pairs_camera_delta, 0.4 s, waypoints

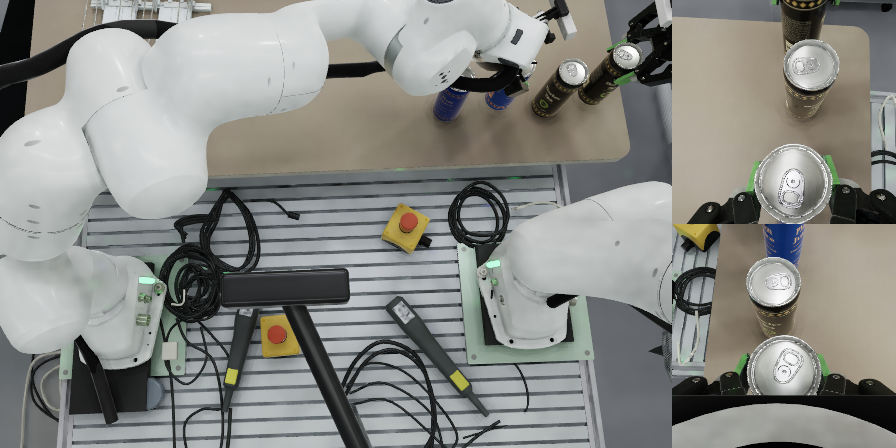R 495 -280 944, -52 23 82, -7 -97 22, 54. L 317 -268 947, 53 8 84, 21 95 -23, 52. Camera 992, 1 -23 -97

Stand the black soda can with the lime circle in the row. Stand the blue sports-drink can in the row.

R: position x=+0 y=+12 z=+10 rotation rx=-0.1 ry=+0.1 rz=-0.1 grip=-40 | L: position x=+1 y=+7 z=+11 rotation rx=+0.2 ry=-0.1 rz=-0.3 grip=-40
